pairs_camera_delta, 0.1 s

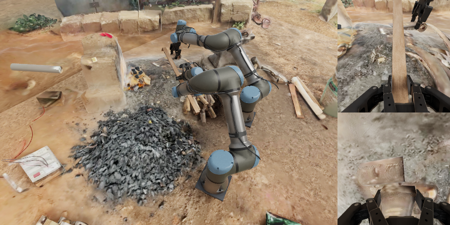R 46 -513 1949, -19 77 60, 52 60 -61, 74. L 89 -280 1699, -33 -6 94, 90 -30 30, 36. Camera 1289, 0 -70 -71

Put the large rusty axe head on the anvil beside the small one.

R: position x=+8 y=-11 z=+1 rotation rx=+0.4 ry=-0.3 rz=+0.3 grip=-40 | L: position x=+0 y=+0 z=+0 rotation rx=-0.1 ry=+0.0 rz=+0.0 grip=-36
